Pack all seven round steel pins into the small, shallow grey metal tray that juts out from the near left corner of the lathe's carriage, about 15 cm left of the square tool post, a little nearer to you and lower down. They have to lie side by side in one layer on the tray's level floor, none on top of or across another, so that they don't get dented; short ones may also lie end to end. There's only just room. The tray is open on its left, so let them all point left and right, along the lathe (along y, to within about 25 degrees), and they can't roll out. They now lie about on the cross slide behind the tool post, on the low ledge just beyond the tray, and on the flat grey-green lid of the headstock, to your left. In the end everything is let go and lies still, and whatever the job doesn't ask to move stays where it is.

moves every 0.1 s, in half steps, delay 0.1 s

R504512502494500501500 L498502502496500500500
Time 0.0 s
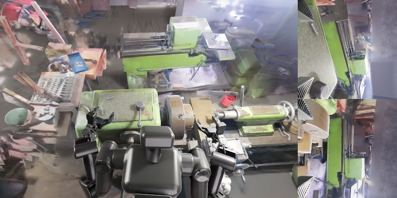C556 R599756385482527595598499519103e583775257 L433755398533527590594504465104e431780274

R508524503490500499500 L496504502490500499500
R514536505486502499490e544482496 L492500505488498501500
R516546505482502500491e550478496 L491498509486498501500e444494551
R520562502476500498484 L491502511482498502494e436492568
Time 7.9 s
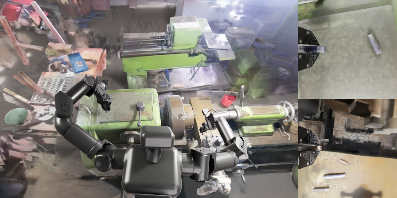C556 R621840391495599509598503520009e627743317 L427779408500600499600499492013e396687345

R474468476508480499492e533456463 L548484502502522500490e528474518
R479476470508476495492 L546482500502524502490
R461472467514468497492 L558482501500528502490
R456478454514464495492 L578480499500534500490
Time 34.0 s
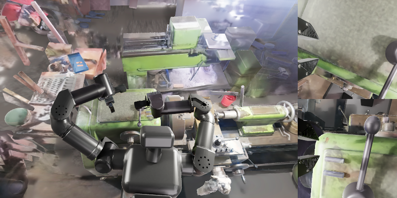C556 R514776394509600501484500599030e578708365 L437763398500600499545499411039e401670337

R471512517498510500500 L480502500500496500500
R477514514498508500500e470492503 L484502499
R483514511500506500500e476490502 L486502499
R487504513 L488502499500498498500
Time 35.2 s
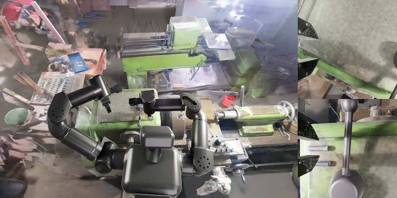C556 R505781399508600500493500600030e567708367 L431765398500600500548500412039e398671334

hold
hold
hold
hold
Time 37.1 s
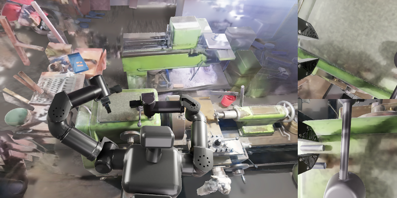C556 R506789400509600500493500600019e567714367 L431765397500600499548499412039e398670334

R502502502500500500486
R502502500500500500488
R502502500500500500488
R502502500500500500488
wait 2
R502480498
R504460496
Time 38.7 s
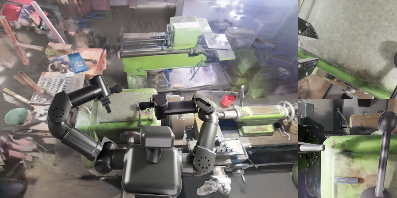C556 R524781390509600499493502600013e586706363 L431765397500600499548499412039e398670334

R562496477506502501490
R560504477
R558514471504500500490
R558520469
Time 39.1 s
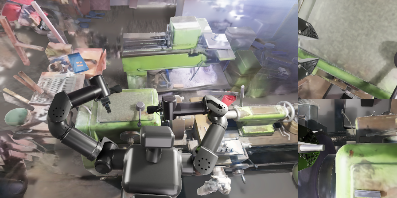C556 R537783384508600501494499600013e598702358 L431765397500600499548499412039e398670334

R558522469
R558528469
R555534467502500500490
R553534467
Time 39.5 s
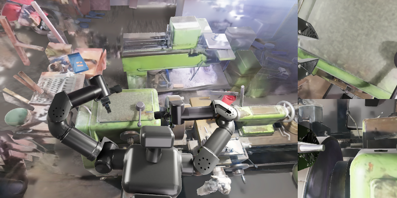C556 R548788378508600503494498600013e609704352 L431765397500600499548499412039e398670334

R549536466e547502460
R549538466502500502490e545496458
R550536472
R550538470
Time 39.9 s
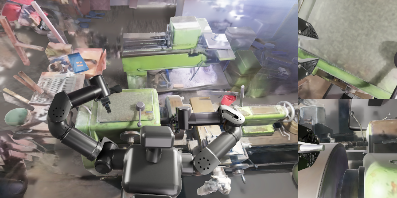C556 R558797371507600504494496600013e618706344 L431765397500600499548499412039e398670334

R550540470
R547542468502500500490
R548544470
R545546466
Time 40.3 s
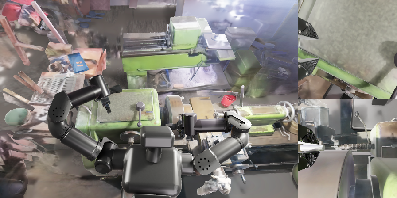C556 R568805365507600505494495600013e626708334 L431765397500600499548499412039e398670334

R545546468502502498490e523498462
R543546468e521498462
R544544470
R543546468502500500490
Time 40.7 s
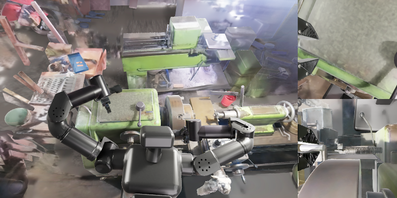C556 R577815359508599507494494600013e631709326 L431765397500600499548499412039e398670334

R541548468
R541550466
R544550470502502500490
R544550470
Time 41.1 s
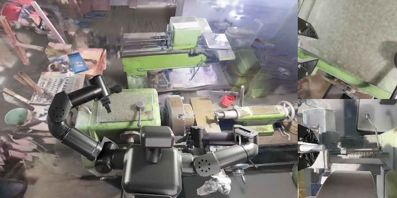C556 R585825353507599508494492599013e635712318 L431765397500600499548499412039e398670334

R541552468
R544552472502500500490
R544552472
R543552468
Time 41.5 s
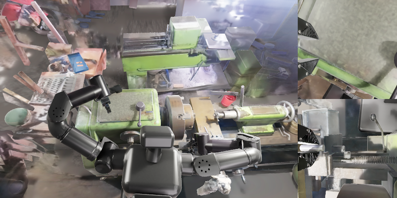C556 R592836347507599510493490599013e637714310 L431765397500600499548499412039e398670334

R542552472502500498490
R541554468
R541554466502502498490e504520472
R544554470e502520474
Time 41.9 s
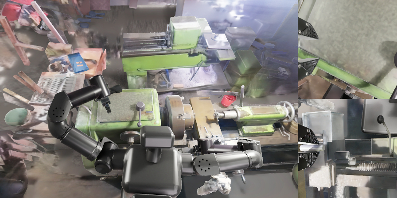C556 R600847342507599512493489599013e638717305 L431765397500600499548499412039e398670334

R541554464
R542554470500500500490
R538550475
R534542477502498498490
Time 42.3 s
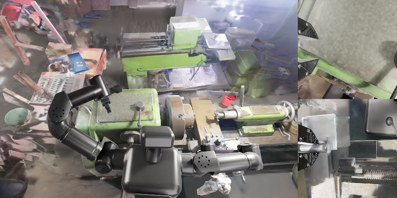C556 R608857336507599513494488599013e638720303 L431765397500600499548499412039e398670334

R525532486
R519526488
R516522495
R514518497
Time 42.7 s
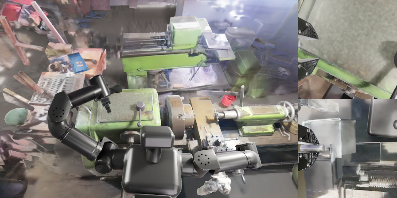C556 R613864332508599513493487599013e637722305 L431765397500600499548499412039e398670334

R510516497
R506510501
R504510502
R504510504
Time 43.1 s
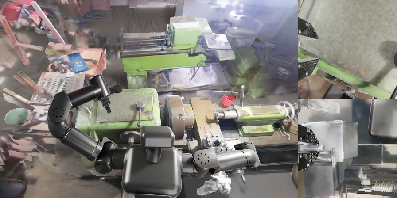C556 R615867330508599513493487599013e637724307 L431765397500600499548499412039e398670334

R504512504
R504512504
R503508506
R501502506
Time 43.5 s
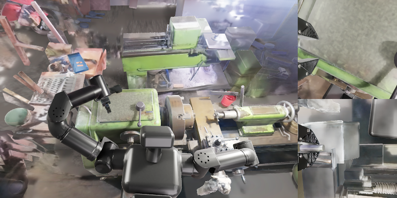C556 R616869330508599513493487599013e636725308 L431765398500600499548499412039e398670334

R499500508
R499498508
R499498508
R501498508
R501498506
R501500506
hold
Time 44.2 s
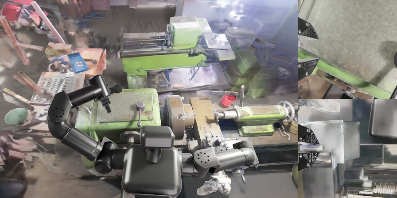C556 R616869330508599513493487599013e636725309 L431765398500600499548499412039e398670334

hold
hold
hold
R498514496
R497528494
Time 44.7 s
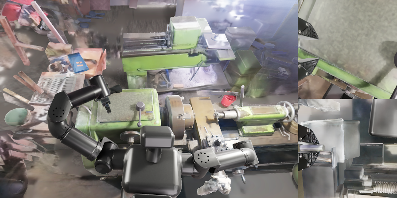C556 R616870331508599514493487599013e636726309 L431765398500600499548499412039e398670334

R497534494
R499532494
R500520496
R500512496
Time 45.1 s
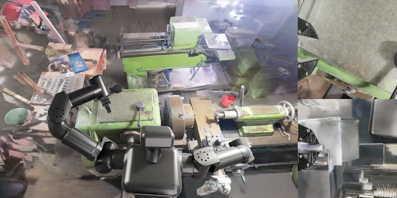C556 R615875330508599514493487599013e634729314 L431765398500600499548499412039e398670334

R500510498
R500510498
R500508498
R500506504500500500514
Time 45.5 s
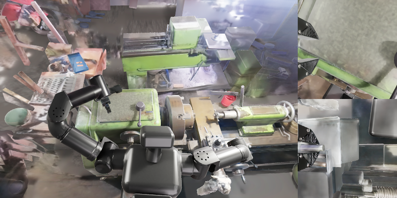C556 R615877330508599514493487599013e633731315 L431765398500600499548499412039e398670334

R499502510502500500505
R499500508
R499500508
R499500510
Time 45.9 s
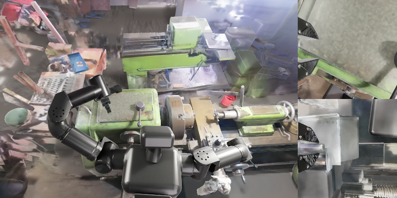C556 R615877331508599514493486599018e632731315 L431765398500600499548499412039e398670334

R501500510
R501500506
hold
hold
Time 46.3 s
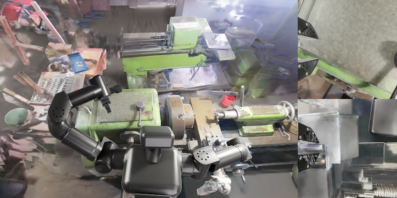C556 R615878332508599514493486599018e632731316 L431765398500600499548499412039e398670334

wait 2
R500480502
R500460502
R483442508
R465434515
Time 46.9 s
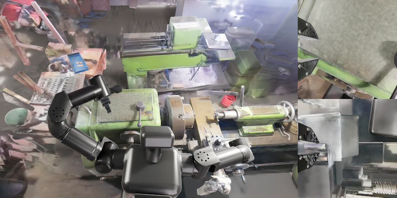C556 R615873333508599514493487599018e634728313 L431765398500600499548499412039e398670334

R438426529504500502512
R427424534504500502512
R419422537502500502510
R419420539e500494502
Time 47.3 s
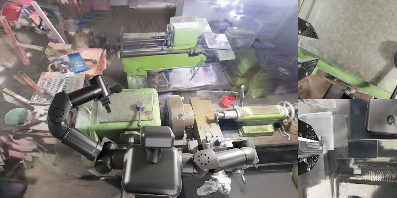C556 R604858337509599514493486599028e636723311 L431765398500600499548499412039e398670334

R419418543e499496510
R419420539
R421420539502498504500
R422416549504498504500
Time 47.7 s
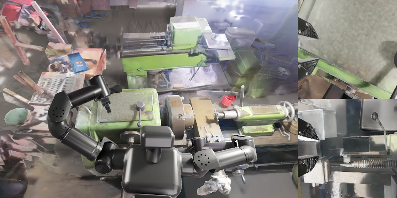C556 R589842344509599514494486599030e635722315 L431765398500600499548499412039e398670334

R426414546
R424414549
R426416546
R426416548502496504500
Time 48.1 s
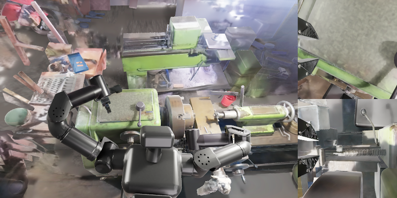C556 R575825353509599514494486599030e631721325 L431765398500600499548499412039e398670334

R426414550501496506500
R428414552
R431416556500500504500
R432408576e438424576
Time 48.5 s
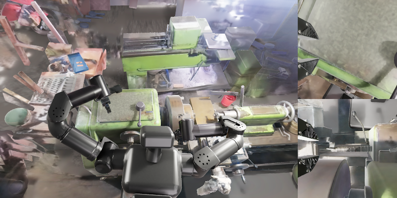C556 R562810359506599510493490599030e623718338 L431765398500600499548499412039e398670334

R431408580506500503500
R432416572502498504500
R433424564498500502500
R435430564500500502500
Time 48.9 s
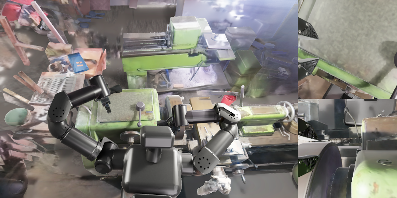C556 R548793371504599510493490599030e611704350 L431765398500600499548499412039e398670334

R439440559498500502500e444422523
R445448557e445420515
R455454556500500500500
R454464550498500502500
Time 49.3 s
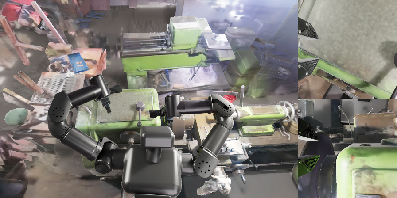C556 R536782382502600508493493599030e599692355 L431765398500600499548499412039e398670334

R454472548
R454476546496500500500e445462511
R450482546e441466509
R454486552498502500500
